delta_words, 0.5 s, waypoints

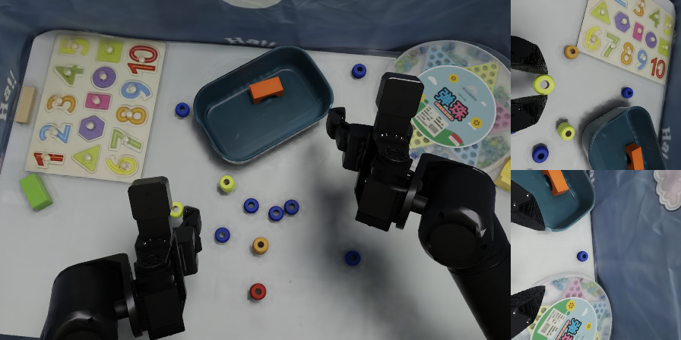R 186 746 292, 12 72 68, 98 0 -18, 73. L -134 789 132, -8 83 56, 99 1 12, 27. Camera 878, 0 97 25, 100 0 0

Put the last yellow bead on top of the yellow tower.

R right 0 ccw 1 open 1 L right 56 down 3 away 24 cw 1 close 10
